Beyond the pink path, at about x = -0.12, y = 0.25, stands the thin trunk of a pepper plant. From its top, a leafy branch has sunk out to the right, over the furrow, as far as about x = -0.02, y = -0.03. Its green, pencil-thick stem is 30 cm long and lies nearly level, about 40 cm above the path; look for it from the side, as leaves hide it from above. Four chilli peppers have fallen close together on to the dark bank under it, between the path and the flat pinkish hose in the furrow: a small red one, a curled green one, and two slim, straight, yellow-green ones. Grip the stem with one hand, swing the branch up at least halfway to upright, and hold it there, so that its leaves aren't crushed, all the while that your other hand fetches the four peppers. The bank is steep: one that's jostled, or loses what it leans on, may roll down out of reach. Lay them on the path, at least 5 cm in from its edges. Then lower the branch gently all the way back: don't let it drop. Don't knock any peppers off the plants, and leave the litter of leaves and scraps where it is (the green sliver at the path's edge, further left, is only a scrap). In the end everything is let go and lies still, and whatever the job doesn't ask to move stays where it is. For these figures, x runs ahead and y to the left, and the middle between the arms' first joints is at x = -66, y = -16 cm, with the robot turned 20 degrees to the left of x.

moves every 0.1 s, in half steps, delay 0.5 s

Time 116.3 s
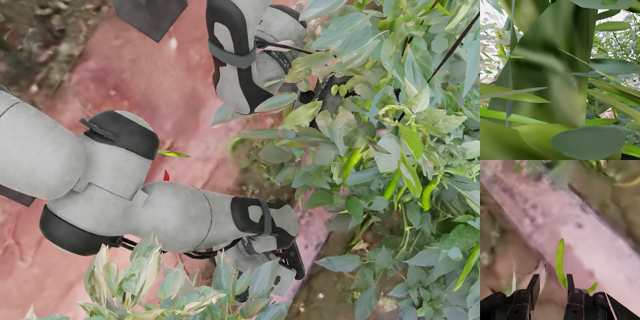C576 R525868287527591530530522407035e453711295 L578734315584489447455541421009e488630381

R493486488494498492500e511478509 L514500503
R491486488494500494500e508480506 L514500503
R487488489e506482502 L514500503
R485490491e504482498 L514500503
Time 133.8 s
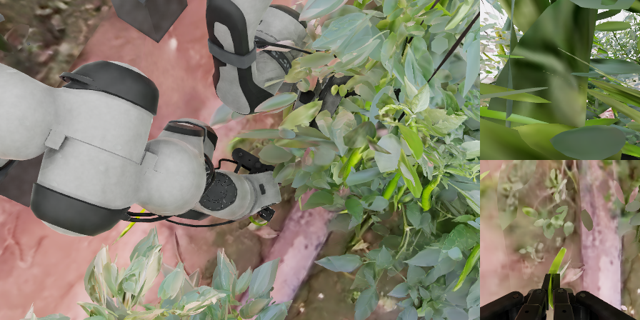C576 R512838307522597510584487448006e459676298 L578734315584489447455541421009e488630381

R492476506 L514500503
R492482502 L514500503
R496490500 L514500503
L514500503
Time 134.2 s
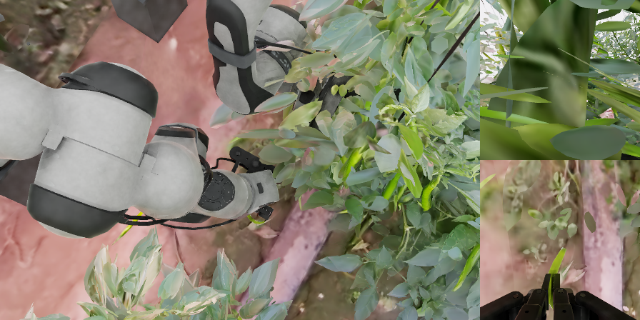C576 R511837308522597511584487448006e458675297 L578734315584489447455541421009e488630381

L514500503
R502504500 L514500503
R502506502 L514500503
R504506502 L514500503
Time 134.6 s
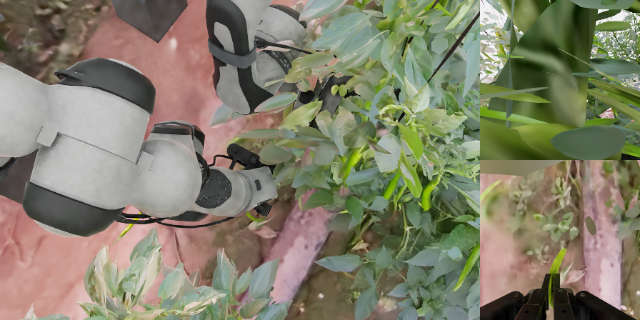C576 R510834309522597511585486449006e458673297 L578734315584489447455541421009e488630381

R504506502 L514500503
R504506502 L514500503
R504506502 L514500503
R504506502 L514500503
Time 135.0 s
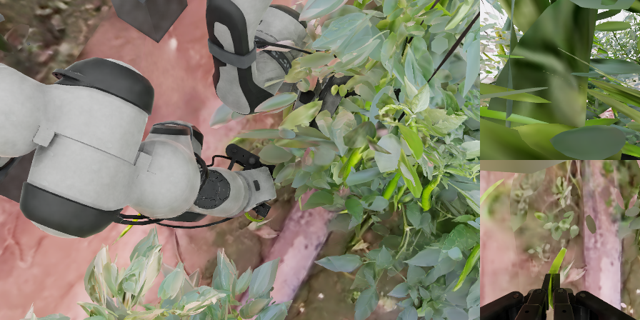C576 R509834309522597511585487449006e458672297 L578734315584489447455541421009e488630381

R504506502 L514500503
R504504502 L514500503
R504504502 L514500503
R504504502 L514500503
R504502500 L514500503
L514500503
L514500503
L514500503
L514500503
L514500503
R491502513504496498494 L514500503
R479504525506494498494 L514500503
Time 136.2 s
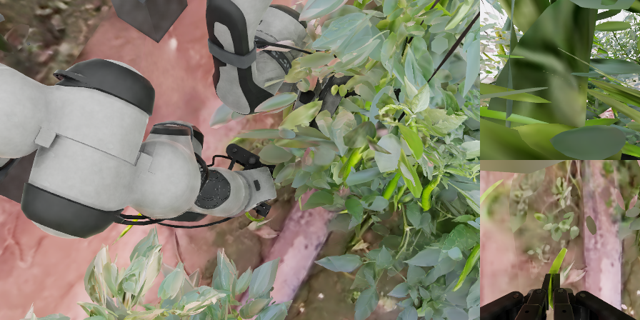C576 R510834309522597511585486449006e458673297 L578734315584489447455541421009e488630381

R460508546512488495494 L514500503
R443510561516482495494 L514500503
R421512588522474493494 L514500503
R404514607526468491494 L514500503
R390516622529464488494 L514500503
R385518630531462488494 L514500503
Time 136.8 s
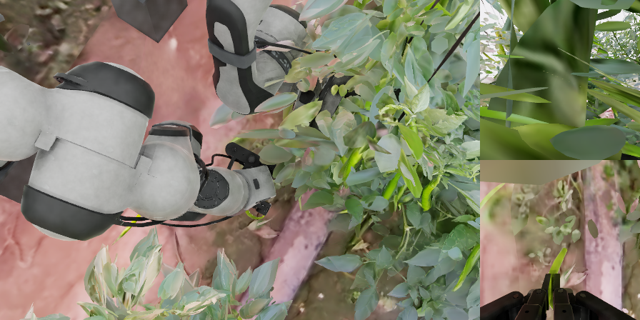C576 R510835311523596513585486449006e457674296 L578734315584489447455541421009e488630381

R385518634531462488494 L514500503
R387518634531462486494 L514500503
R400526620525468489494 L514500503
R413536603520474491494 L514500503
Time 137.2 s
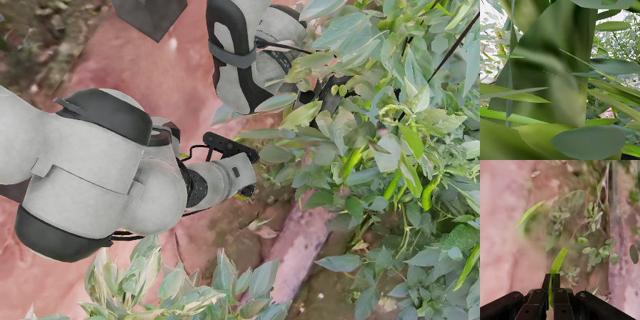C576 R499837324524593527591488460006e455679289 L578734315584489447455541421009e488630381

R438542575512484493494e477578491 L514500503
R459544552506490496494e486566503 L514500503
R476540531502496496494 L514500503
R483534517 L514500503
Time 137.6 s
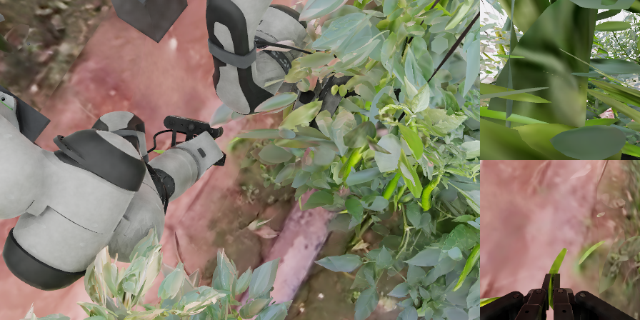C576 R483840344522586546596488476006e450691281 L578734315584489447455541421009e488630381

R486528509 L514500503
R488524507 L514500503
R490520505 L514500503
R490518503 L514500503
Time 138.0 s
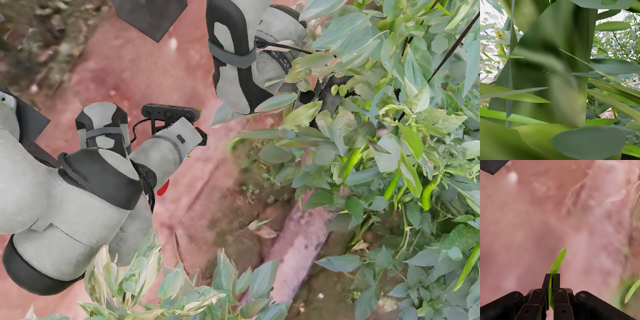C576 R473845356521581554598487483006e446702279 L578734315584489447455541421009e488630381

R490514503 L514500503
R490512501 L514500503
R490512501496496502521e498502500 L514500503
R490510501496496502521e498502498 L514500503
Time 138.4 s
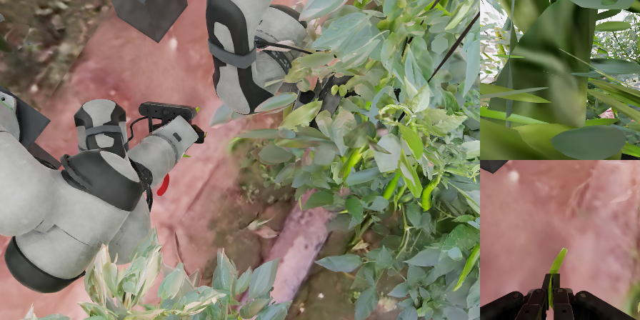C576 R472848358522581555597486482006e445706280 L578734315584489447455541421009e488630381

R490508501496496502519 L514500503
R486504503498496504510 L514500503
R486502501 L514500503
R488500501 L514500503
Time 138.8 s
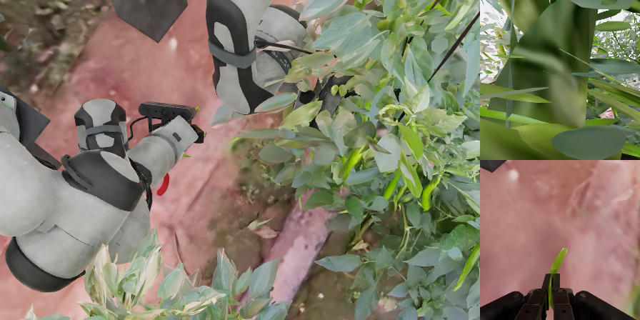C576 R472849358522581555597485482007e445707280 L578734315584489447455541421009e488630381

R492498500 L514500503
R496496498 L514500503
R498496498 L514500503
R500496496 L514500503
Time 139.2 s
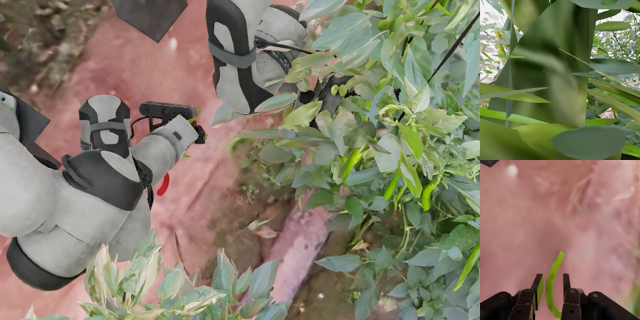C576 R472850359522581554597485483027e445708280 L578734315584489447455541421009e488630381

R500496496 L514500503
R500496496 L514500503
R500496498 L514500503
L514500503
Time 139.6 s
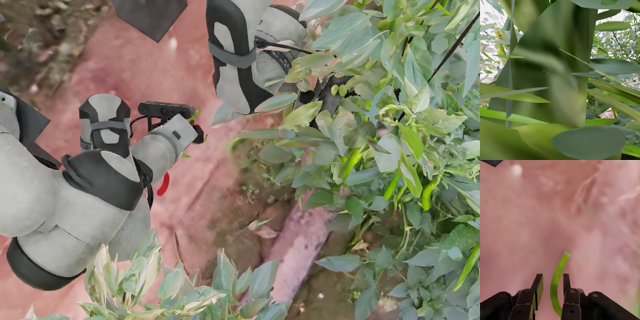C576 R471851359521582554598486484027e445708280 L578734315584489447455541421009e488630381

L514500503
L514500503
L514500503
L514500503
